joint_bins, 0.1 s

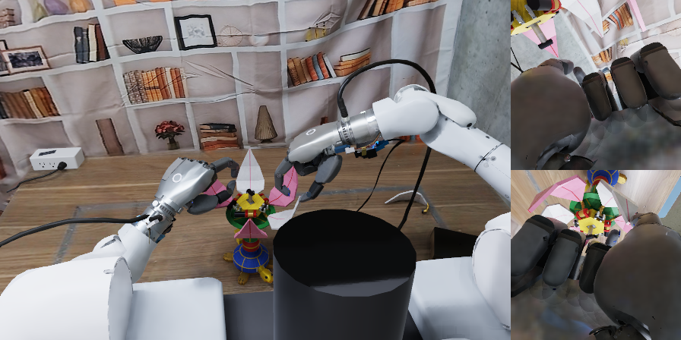R joints -22 -56 -30 -107 -5 38 53, 437 -74 266, -18 20 -96, -61 -79 -5, 22, tips -31 -156 225, -27 -183 226, -7 -148 128, 12 -151 122, 32 -151 116. L joints 61 34 11 -103 61 -30 29, 503 41 272, 51 -75 -43, 57 -7 82, 4, tips -35 160 224, -36 171 225, -12 147 136, 10 150 133, 29 151 125. Camera -204 71 813, 80 -8 -59, -10 -99 0

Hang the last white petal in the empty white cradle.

132 127 128 128 133 127 132 64 128 128 128 128 128 128 128 128 128 128 128 128 128 128 128 128 128 128 128 128 128 128 11 128 128 128 128 128 128 128 128 128 128 128 128 128 128 128
